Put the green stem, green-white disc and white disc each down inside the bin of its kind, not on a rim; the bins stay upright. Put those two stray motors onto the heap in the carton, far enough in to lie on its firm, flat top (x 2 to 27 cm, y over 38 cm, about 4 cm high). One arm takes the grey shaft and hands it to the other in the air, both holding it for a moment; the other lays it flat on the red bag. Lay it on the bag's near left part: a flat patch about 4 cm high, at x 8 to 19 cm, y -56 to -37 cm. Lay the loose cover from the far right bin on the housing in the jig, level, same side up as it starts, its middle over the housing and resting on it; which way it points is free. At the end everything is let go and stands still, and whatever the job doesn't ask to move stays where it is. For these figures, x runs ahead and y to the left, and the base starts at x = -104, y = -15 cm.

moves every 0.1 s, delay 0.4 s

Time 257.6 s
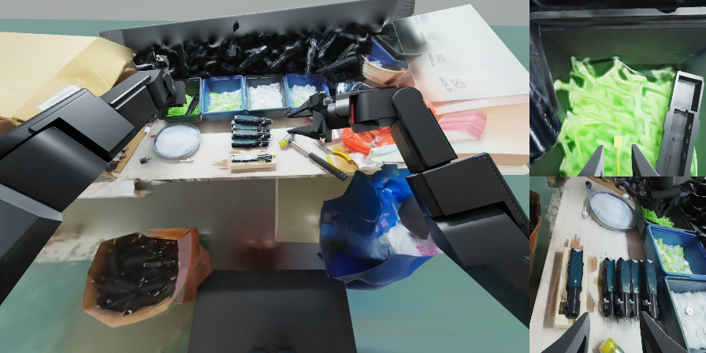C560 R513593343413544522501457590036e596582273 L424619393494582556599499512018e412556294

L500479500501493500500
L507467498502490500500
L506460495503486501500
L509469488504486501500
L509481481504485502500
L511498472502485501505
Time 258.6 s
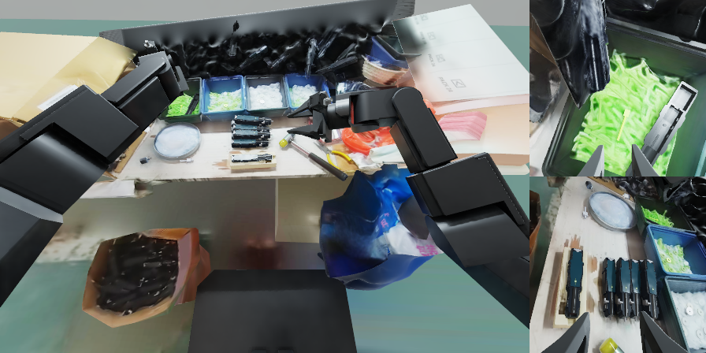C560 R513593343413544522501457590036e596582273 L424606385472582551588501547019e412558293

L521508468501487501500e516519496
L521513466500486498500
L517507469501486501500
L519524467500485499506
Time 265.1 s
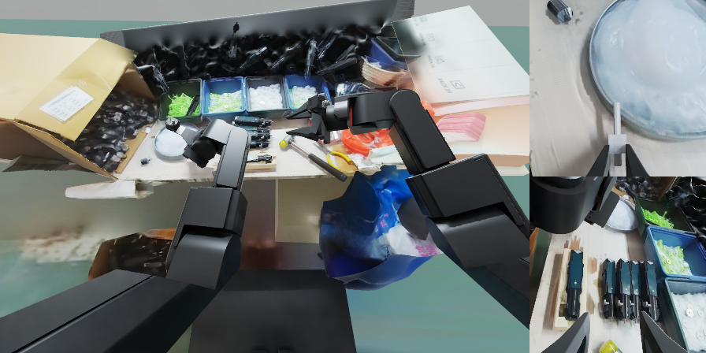C560 R512594342412543522501457590036e596582273 L442626341440576524536499593010e463599263

L496492496502502502500e483501497
L498497500
L500498499
L500498499
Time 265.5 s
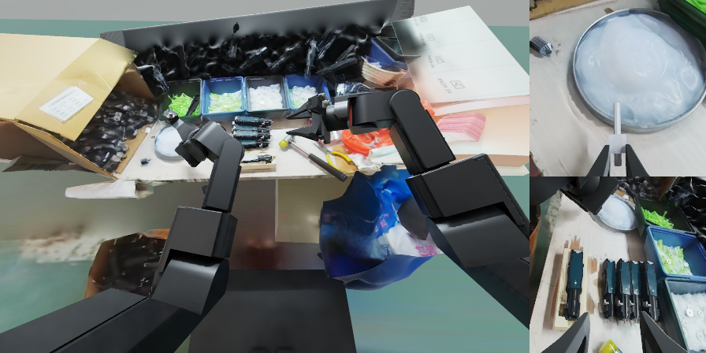C560 R512594342412543522501457590036e596582273 L441618342443571540556498583010e457603256

L500498500
L499498499
L499498499
L499498499
hold
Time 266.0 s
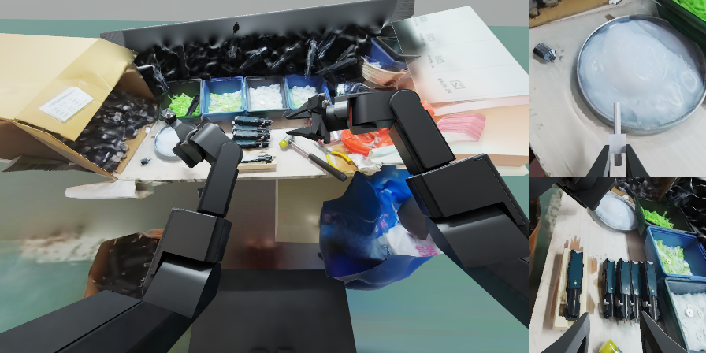C560 R512594342412543522501457590036e596582273 L441617341442570541557498582010e454603255

hold
L502499500500504501500
L505498500501508501500
L509497500502513502500
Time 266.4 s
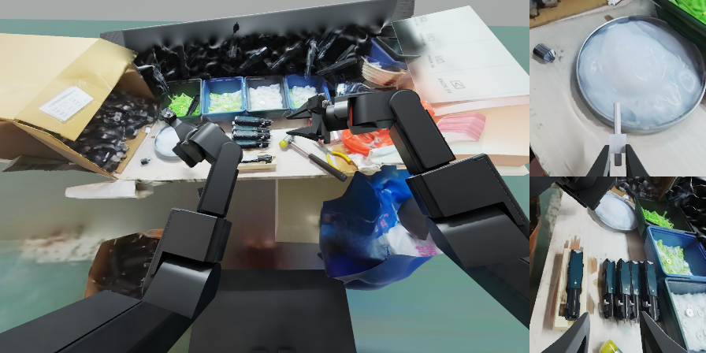C560 R512594342412543522501457590036e596582273 L441617341442570542557498582010e453603255

L512494500502517504500e475501489
L514492500502518504500e472500490
L512490502503519505500
L514491502503519503500
L514492500503518504500
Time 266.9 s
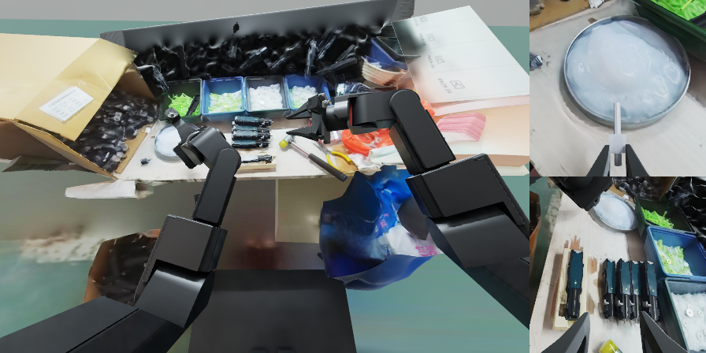C560 R512594342412543522501457590036e596582273 L444617342447568550568498574010e449604252

L512491501503518504500
L514492501502518503500
L513491501503518504500
L514492500503518504500
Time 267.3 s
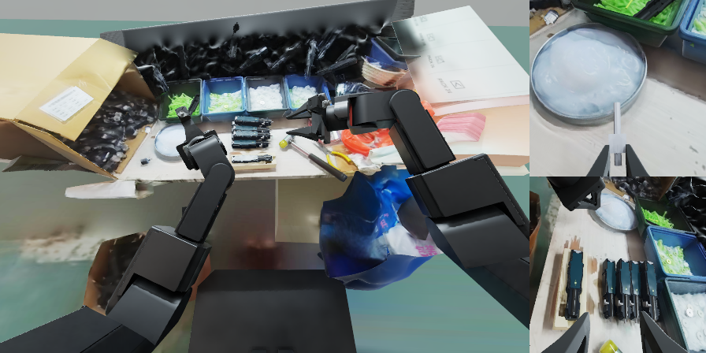C560 R512594342412543522501457590036e596582273 L450614342460563567587502550010e438603248

L513492499502518504500
L513493500502518504500
L512491502503518504500
L513493501502518504500
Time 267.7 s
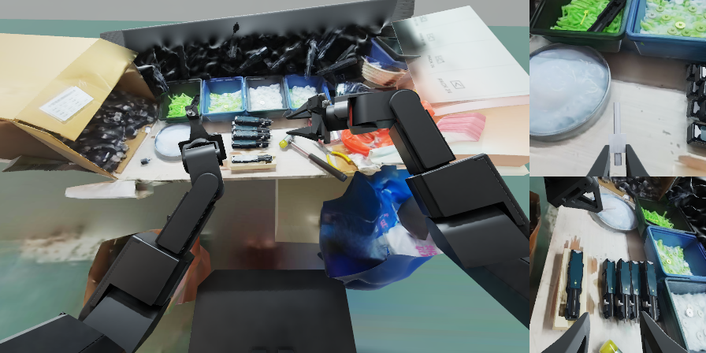C560 R512594342412543522501457590036e596582273 L455612343474559576596505528010e430602245

L513491501503518504500
L513490502503518504500
L512489503503518504500
L512489504503518504500
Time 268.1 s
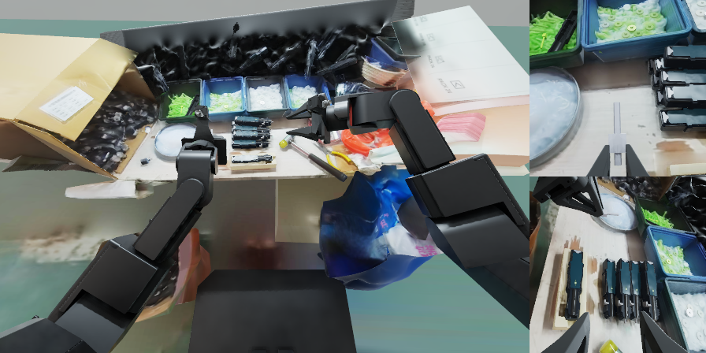C560 R512594342412543522501457590036e596582273 L462610343495556583599512498010e419598244

L512484508504518504500
L513483509504518504500
L512485508505517504500e486485514
L511487507504517504500e487485514
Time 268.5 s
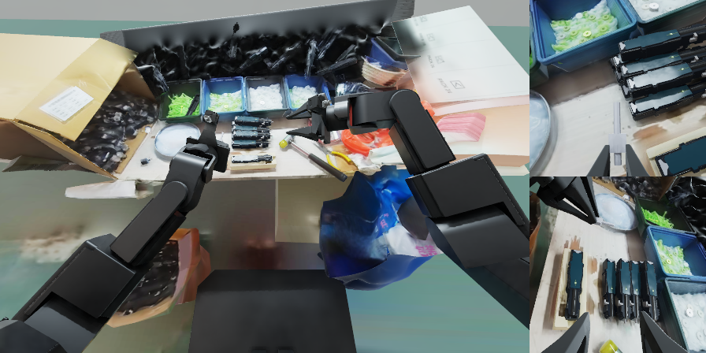C560 R512594342412543522501457590036e596582273 L467610341513556582595516474010e411594244

L510490507502517504500
L509488509503517505500
L506491511503516505500
L508494509503516505500
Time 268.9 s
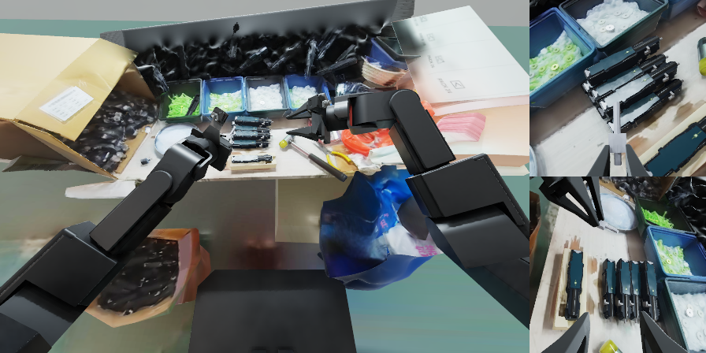C560 R512594342412543522501457590036e596582273 L474606342532553578584523450010e404588249

L507494510503516505500
L507493510502516505500
L506493512502516505500
L508493511502516504500
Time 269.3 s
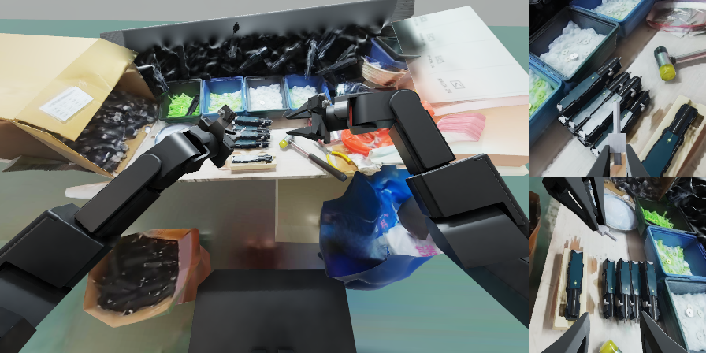C560 R512594342412543522501457590036e596582273 L480603341550552569565529430010e399581255

L508493511502515505500
L509493511503516505500
L512491512503516504500
L514492512503515505500
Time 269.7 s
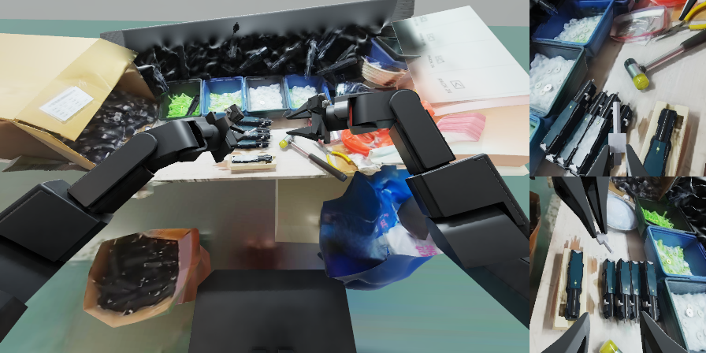C560 R512594342412543522501457590036e596582273 L486601341565554554542535416010e397575264

L510494512502508503500
L514493510501505501500
L515496505501506501500
L515493508502505501500
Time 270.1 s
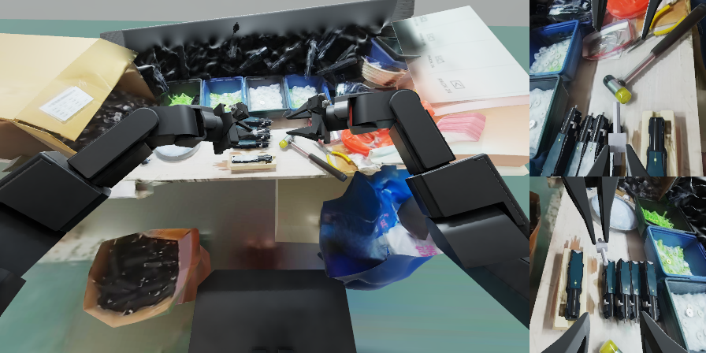C560 R512594342412543522501457590036e596582273 L490599341573557538517539409010e398568272

L514492509502504501500
L512494508502503501500
L511494507502503501500
L511494506501504501500
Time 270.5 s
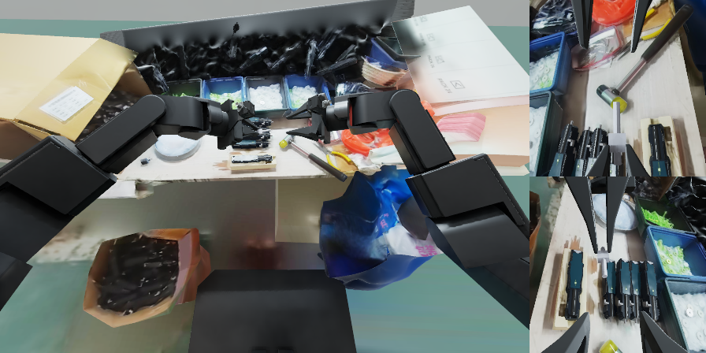C560 R512594342412543522501457590036e596582273 L494598341575558531507540409010e400565278

L511493508501504501500
L509493509
L506495508
L504496507
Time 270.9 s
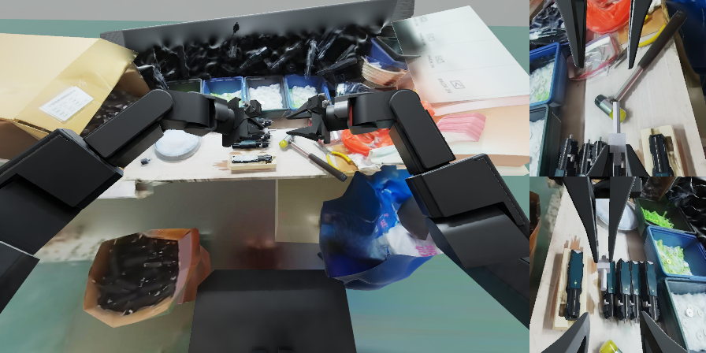C560 R512594342412543522501457590036e596582273 L498598341576559527501541409010e403565281

L503496507
L504496507
L503496505
L502497503
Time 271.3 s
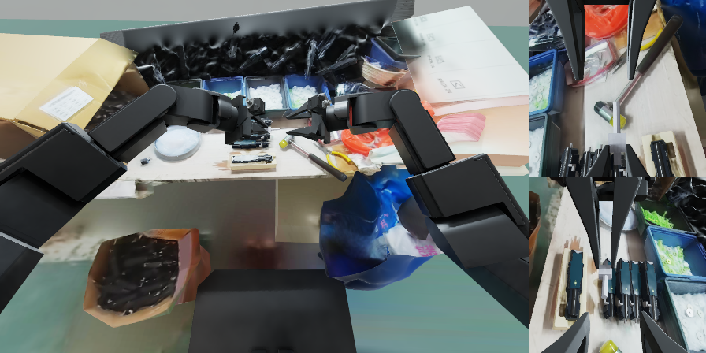C560 R512594342412543522501457590036e596582273 L500597342577559525499541409010e404564283

L500498502
hold
hold
hold
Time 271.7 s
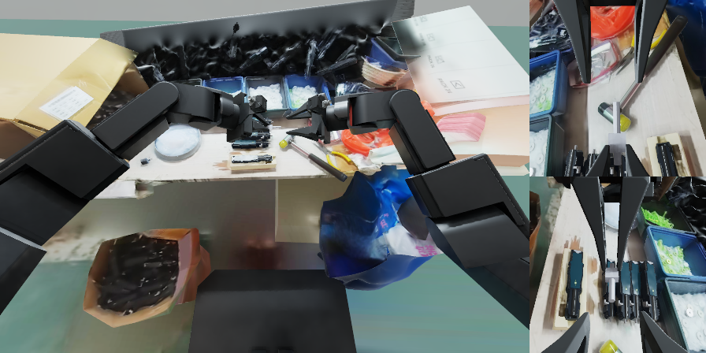C560 R512594342412543522501457590036e596582273 L500596343577559526499541409010e405564284

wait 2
R494501501
R490502501
R487503500
R489502500
R489502500498499500500
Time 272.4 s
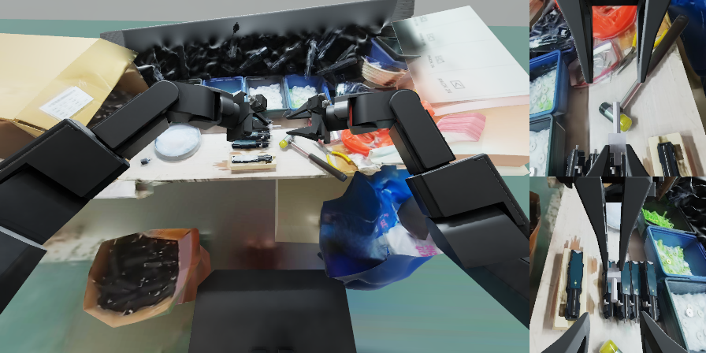C560 R512594342412543522502457590036e596582273 L500596344576559526499541409010e405563284

R491504501
R488501502
R488500502
R488500502
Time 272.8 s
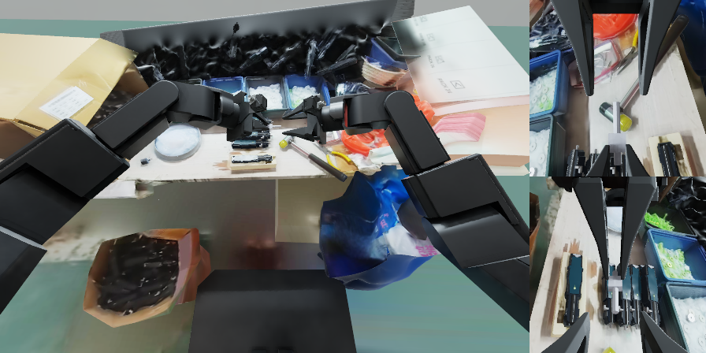C560 R510594342413543522502457590036e595583274 L500596344576559526499541409010e405563284

R492500503
R494499503
R496499503
R497498503
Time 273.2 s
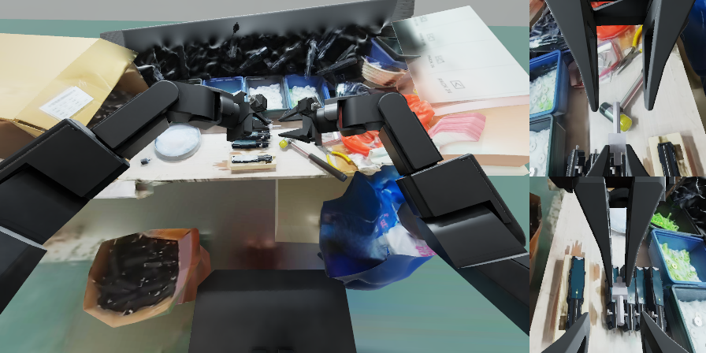C560 R507596342412543521501458591036e593583274 L500596344576559526499541409010e405563284

R496498503
R496498503
R497497502
R499498501
hold
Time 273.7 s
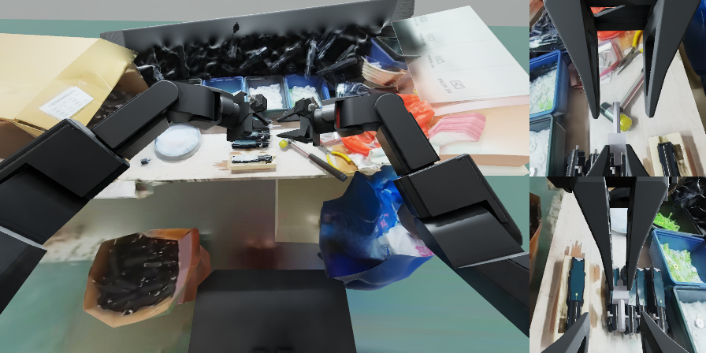C560 R506596342413544521501459591036e592584275 L500596344576559526499541409010e405563284

hold
hold
hold
R499497501
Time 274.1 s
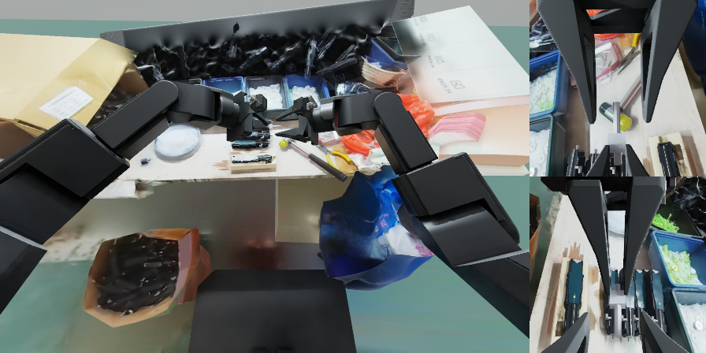C560 R506596343412544521501458591036e592583275 L500596344576559526499541409010e405563284

R497495501
R497495500500500500495
R497495499500500501495
R499496499500500501491
R499496499500500501491
R499496499500500501491
R498496499500499502491
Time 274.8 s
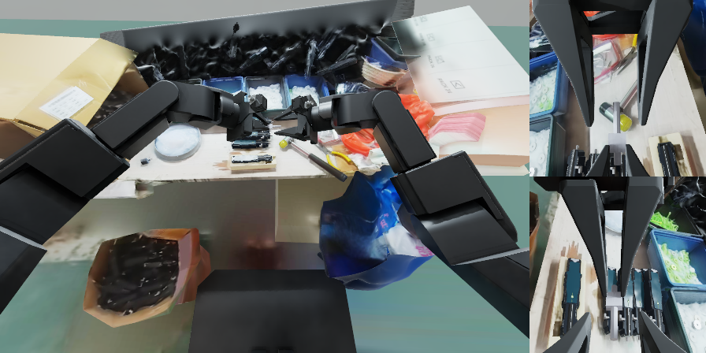C560 R505596343413545522501458591033e591583276 L500596344576559526499541409010e405563284

R499497499500499501491
R500499500500500500493
R500498500500500500495
R500498500500500500495
